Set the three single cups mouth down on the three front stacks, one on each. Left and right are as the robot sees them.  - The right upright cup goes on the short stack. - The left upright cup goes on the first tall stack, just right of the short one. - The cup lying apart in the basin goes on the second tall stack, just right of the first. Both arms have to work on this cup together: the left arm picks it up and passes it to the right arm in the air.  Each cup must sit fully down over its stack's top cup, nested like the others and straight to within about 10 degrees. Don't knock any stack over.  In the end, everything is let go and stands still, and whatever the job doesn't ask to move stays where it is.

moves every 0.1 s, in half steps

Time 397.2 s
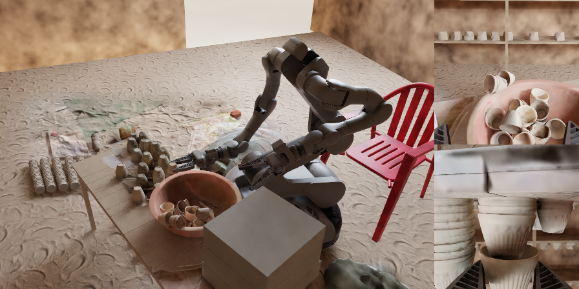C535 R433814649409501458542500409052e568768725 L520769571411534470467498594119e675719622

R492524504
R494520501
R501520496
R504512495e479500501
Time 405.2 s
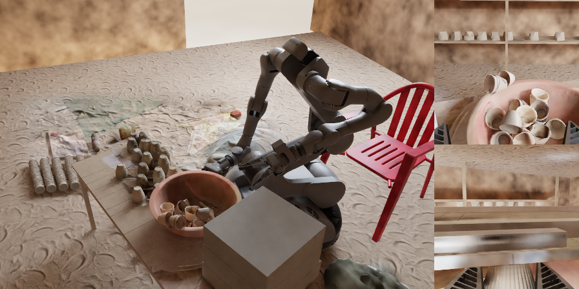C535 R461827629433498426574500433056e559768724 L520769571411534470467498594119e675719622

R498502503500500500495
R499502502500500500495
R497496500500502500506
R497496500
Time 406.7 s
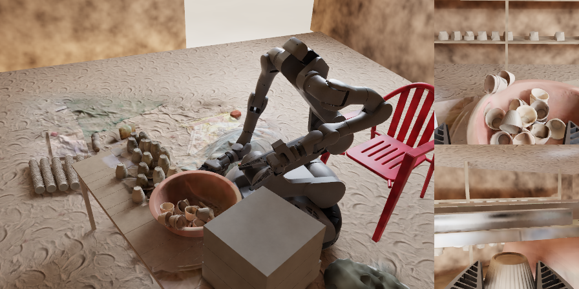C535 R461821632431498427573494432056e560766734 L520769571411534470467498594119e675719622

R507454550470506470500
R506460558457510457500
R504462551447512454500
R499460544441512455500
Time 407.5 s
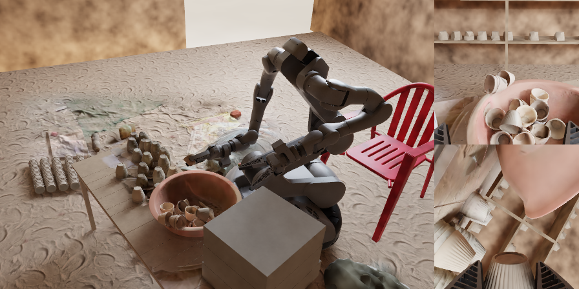C535 R455805651417494445531412463056e570760749 L520769571411534470467498594119e675719622

R488464526437510457500
R488464526437510457500e537488514
R485468523436510459500e536494505
R485476519433512459500
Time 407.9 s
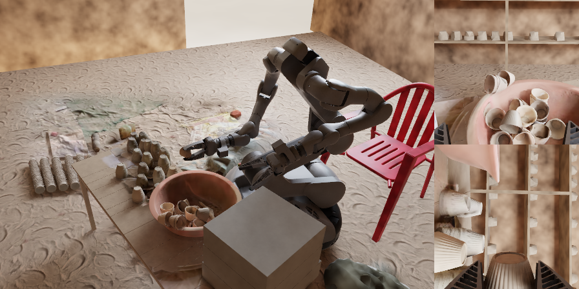C535 R449798658411497455500400506056e575758751 L520769571411534470467498594119e675719622

R467480513431512465500
R451484508429512471500
R438488505428512475500
R429484504427514477500
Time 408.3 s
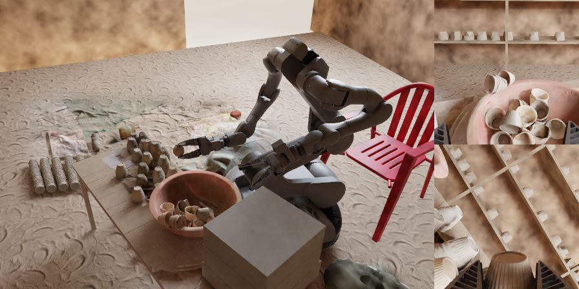C535 R439797660407497465482418555056e576761744 L520769571411534470467498594119e675719622

R426482504427514477500
R425482503427514477500
R429488501429514478500
R432490500429514478500
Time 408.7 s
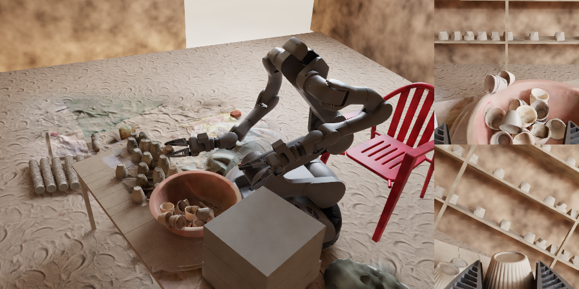C535 R425795662403499476478461589056e573766731 L520769571411534470467498594119e675719622

R446500499436514481500
R458508496441512485500e490512421
R473512492457508490500
R485510493472506494500
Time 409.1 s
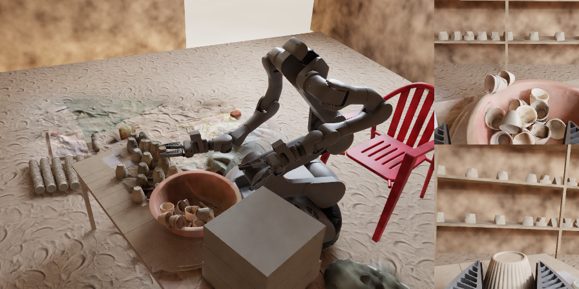C535 R418798662401502483483496598056e571768719 L520769571411534470467498594119e675719622

R491504496487504497500
R494498498
R496496499
R496496499
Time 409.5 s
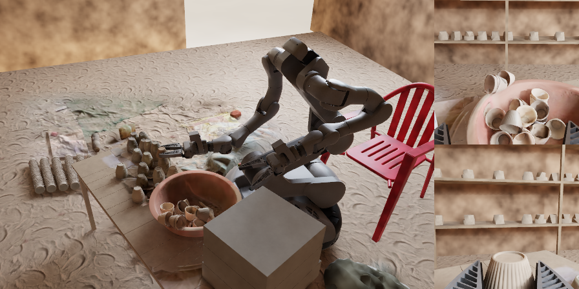C535 R418798661401502484484500599056e571768717 L520769571411534470467498594119e675719622

R496496499
hold
hold
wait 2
R500508500
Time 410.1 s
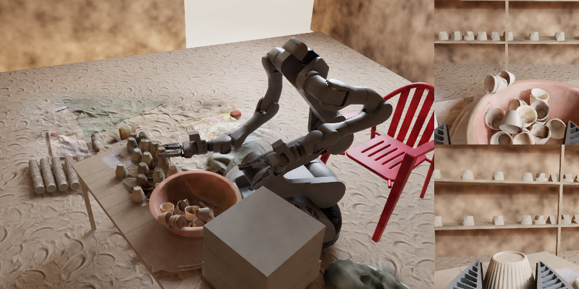C535 R417798662401502484484500599056e570768717 L520769571411534470467498594119e675719622

R500512500
R501520498
R501528496
R502532494
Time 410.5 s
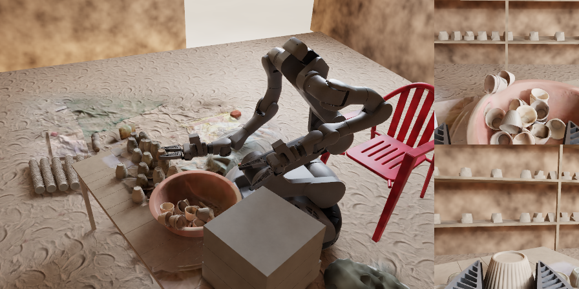C535 R417803663401502485485500599056e569769715 L520769571411534470467498594119e675719622

R502528491
R502522491
R500516493
R500510493
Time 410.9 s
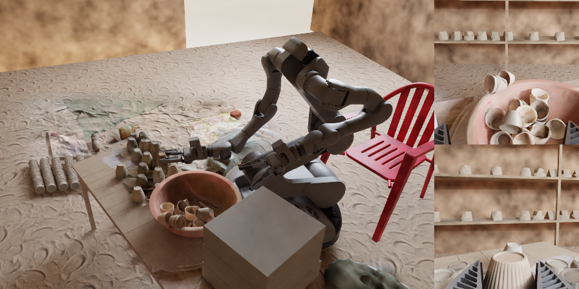C535 R417808662401502485485500599056e567769713 L520769571411534470467498594119e675719622

R502506491
R502502491500498500514
R502500494500498500507
R502498494
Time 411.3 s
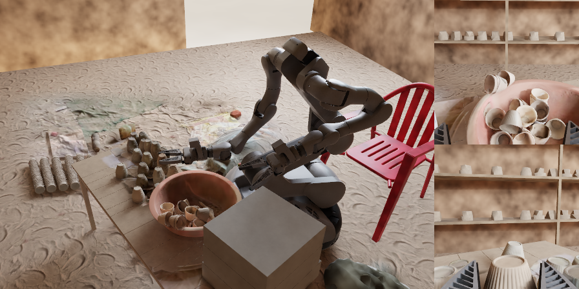C535 R417808662401502485485500599064e566769712 L520769571411534470467498594119e675719622

R502498494
R502500494
R502500497
R502500497
hold
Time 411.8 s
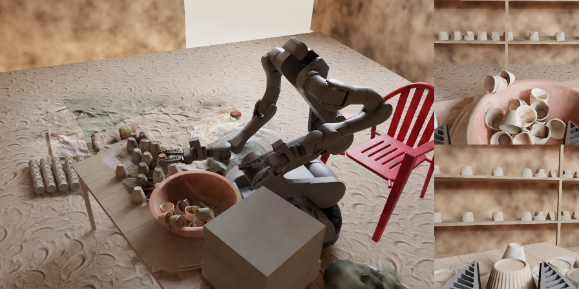C535 R417807662401502484484501599063e566769712 L520769571411534470467498594119e675719622

R501504498
R501504498
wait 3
R504494501 L489506504500502497460
R509486502 L480510507501504496460
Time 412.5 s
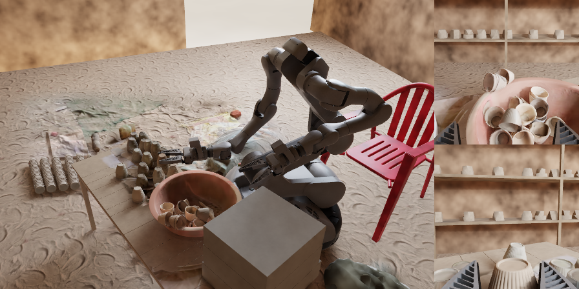C535 R417807661401502484484501599063e568769714 L519770571411535470468498595087e674721621

R522476507501498496512 L458516516499506494460
R532470514504496491512 L440524522499508492460
R545466524505492484507 L419530526500512487460
R556464525507490478500 L407534529500514487484
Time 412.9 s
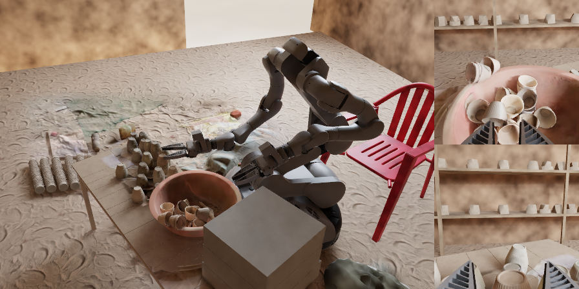C535 R424800663403510480480500598073e576767724 L507778577413543477474499597025e664738613

R566464525511488473500 L398532531500514487500
R569468525510484470500 L398534528498514486500
R572468525509484469500 L397532527498512486500
R573468523512484469500 L399534526498512486500
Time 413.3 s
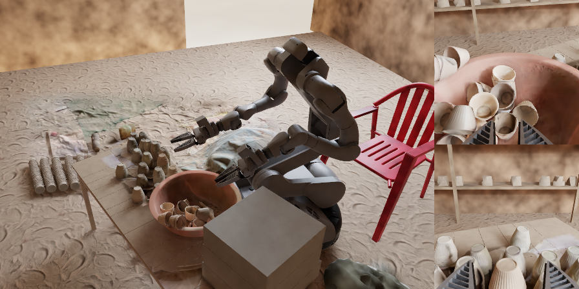C535 R437793668410532472470500595073e584761740 L488787585417553486484501599024e638760601

R562472517511486473500 L411540527498506486500
R552476515509488479500e505490519 L420546529498502483500
R536482512507492485500e504496505 L432556536501496483500
R525488507503494490500 L439560537501492483500
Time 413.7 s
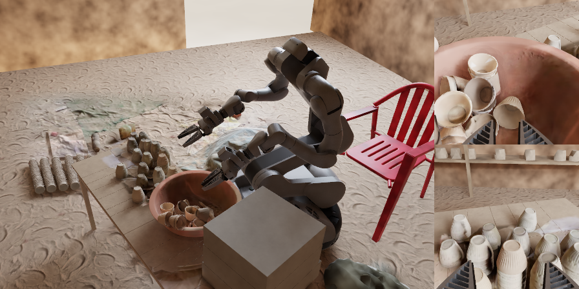C535 R446789671418546467463499593073e585759745 L474799592424564486484503599024e613767600

R511492506 L454556538502492484500
R503496502 L462548534501492486500
L473534525500494490500
L481520518501496496500
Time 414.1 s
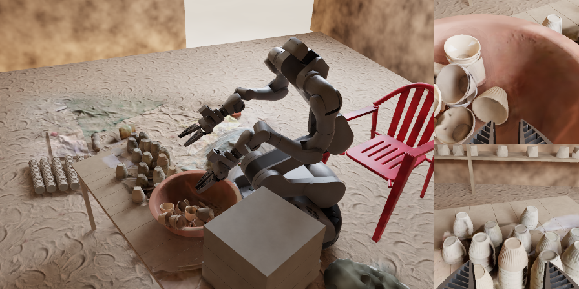C535 R447789671418547467462499592073e585759745 L468809598431570483480504598024e601769607

L491508506
L495500504
L497498500
hold
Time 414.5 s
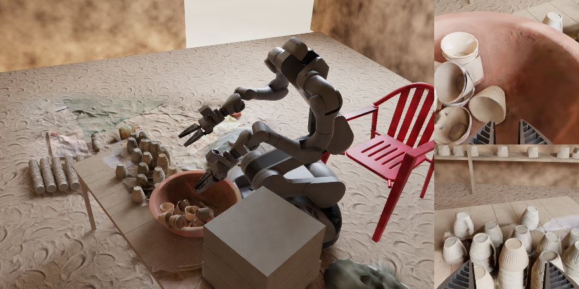C535 R447788671418547467462500592073e585759745 L467809599431570482479504598024e600769609

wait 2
L491506496
L485516493503498500500
L470530487504496501500
L458542486506496502500
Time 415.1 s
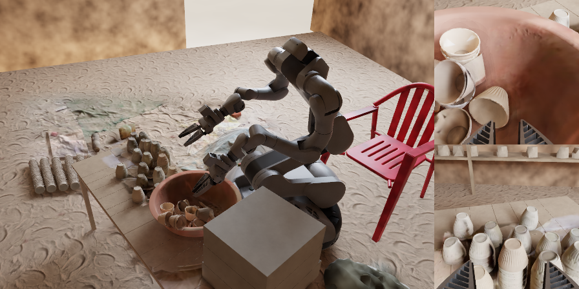C535 R447788671418547467462500592073e585759745 L463814596432571482477503597024e598768609

L454546488504496501500
L454542488504496501500
L460532492
L466526492
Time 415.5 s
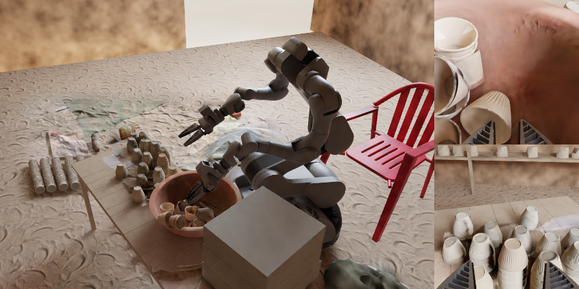C535 R447788671418547467462500593073e585759745 L456823594432571482475501597024e593768608

L475518496e486498479
L482510497e491500478
L493504492499500502495
L496500499499500502495
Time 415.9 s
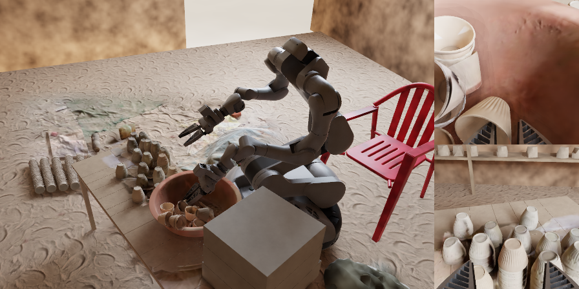C535 R447788671418547467462500593073e585759745 L453825593431570482475501597021e591768605

L499500502500500500492
L500502503501500498492
L500502503501500498493
L502500501502500501495
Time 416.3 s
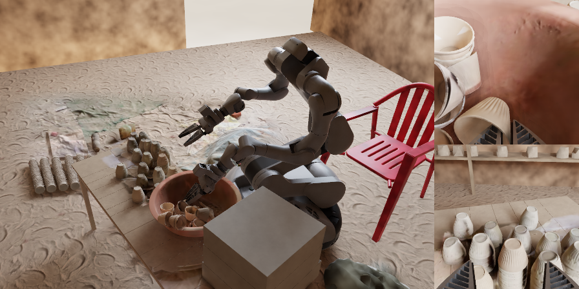C535 R447788671418547467462500593073e585759745 L453825593432571482475501597007e591768605

L502500501502500501495
L500500500500500500495
hold
hold
L500500500500500500506
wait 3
R501496496495500496500 L502490504502502501500
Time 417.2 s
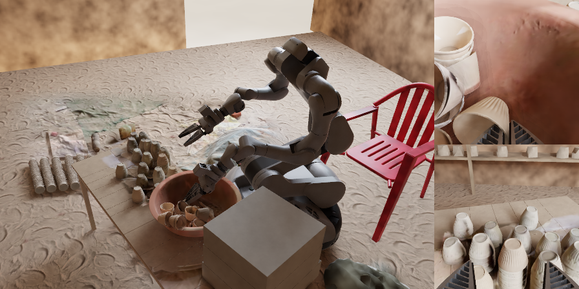C535 R447788671419548467462500593074e585759744 L453824594431570482475500597005e592768605

R502494491492500494500 L501480508
R501482476484500491500 L505460516504506505500
R501474466477502487500 L505444526507508508500
R499468462474502485500 L507434533510512510500
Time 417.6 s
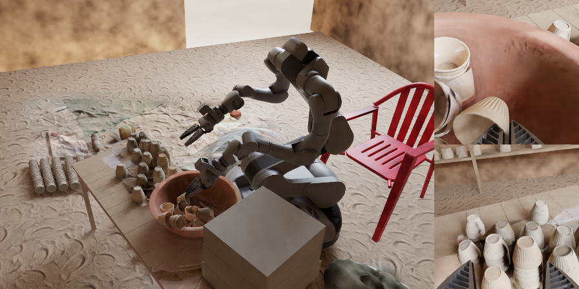C535 R449786667423551461463515592074e583762738 L453815597427568488480496598005e594768604

R499468462472502484500 L506428538513514513500
R499466462472502484500 L508420532517520521500
R500466460471502482500 L507416530522526527500e559498439
R499466459471502482500 L505416529525530529500e564492430
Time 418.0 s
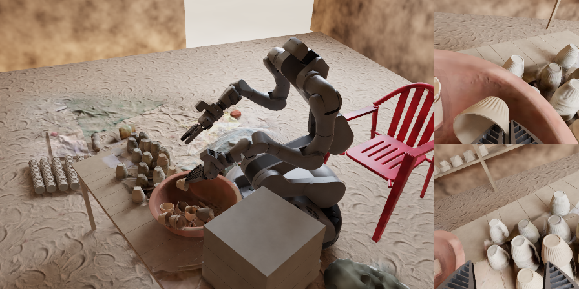C535 R450781659430552451468538587074e578766726 L453797606417555511498478598005e601768596

R498470460472502484500 L504418534526532532500
R498470460472502484500e463508472 L499432544526532532500
R499470459472502481500e465504493 L496448555527532533500
R493472470473504482500 L491464564527532533500
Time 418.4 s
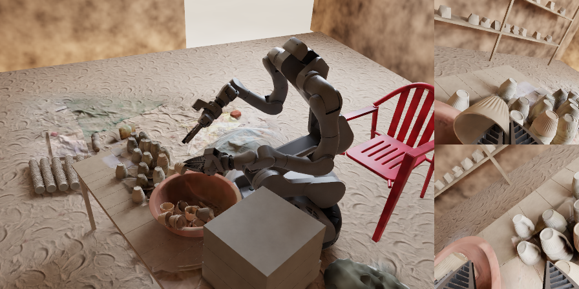C535 R452776650437551441475558577074e572768719 L452783617413529540528462588005e609766587

R493470470472504484500 L488474569528530532500
R496470466472504484500e483502499 L486476570525530529500
R496472466475504483500e484500511 L483470568524528531500
R495482476483502487500 L485476546517520523500
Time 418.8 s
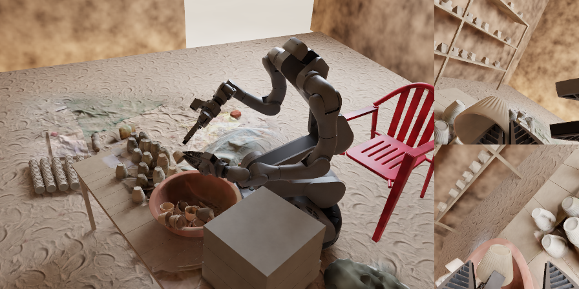C535 R453770644441547434484574566074e569768717 L450779631420503561553456572005e604765584

R496486482488502493500 L487484530512512514500
R494492491492502497500 L492488514507506508500
R498496493e499500512 L497492508
R498496496e497500513 L499494504
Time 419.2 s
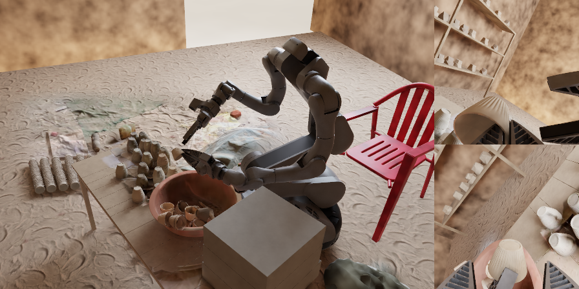C535 R452769643442545432487577563074e568768717 L449777633423497564558455568005e599765584

L499496504
L499496504
L499496504
L500496503
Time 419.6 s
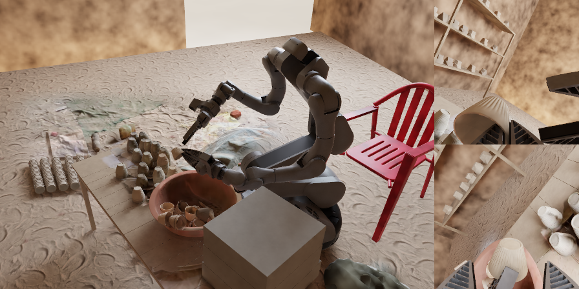C535 R452769642442545432487577563074e568768718 L449777633423496564558455568005e599765584

hold
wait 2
R493506492
R488510486
R473518477
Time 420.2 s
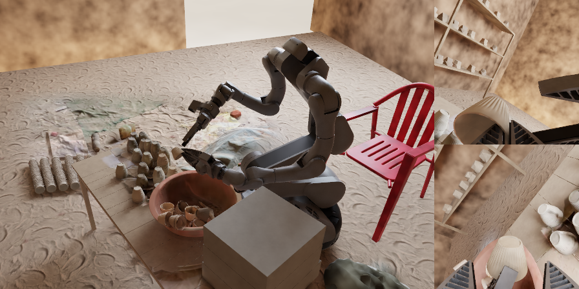C535 R451771640443546432487577563074e567769717 L449777634423496564558455568005e599765584

R464520465e475502493
R462520464e473500492
R460522470
R466516472
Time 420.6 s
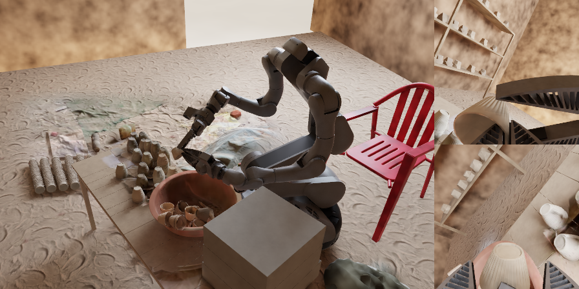C535 R445777633443546432487577563074e563769715 L449777634423496564558455568005e599765584

R471510475
R478506483
R483502489
R491498496502500501495
